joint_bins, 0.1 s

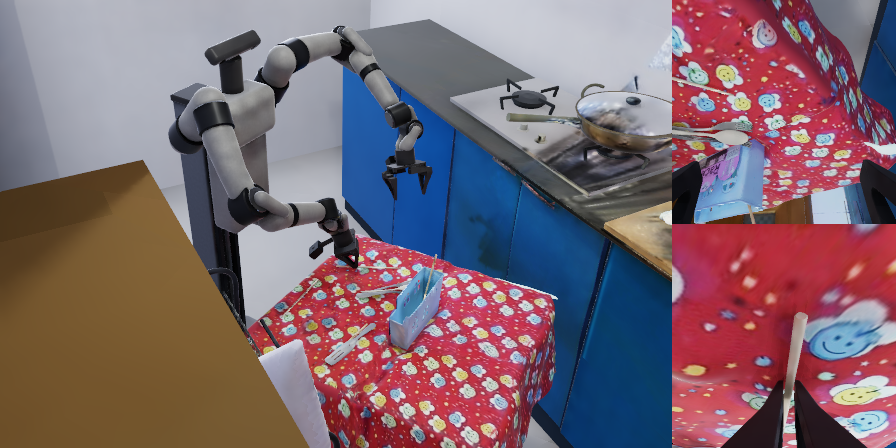R joints -45 14 -90 -92 -87 -26 -50, 308 113 13, 28 21 -94, -58 81 1, 6. L joints -59 81 -74 -110 -118 -37 14, 374 305 184, 30 -21 -93, 57 82 0, 89. Camera 1190 -1269 1278, -47 68 -56, 82 57 0

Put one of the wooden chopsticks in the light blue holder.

128 128 128 127 128 128 127 0 128 128 128 128 128 128 128 252
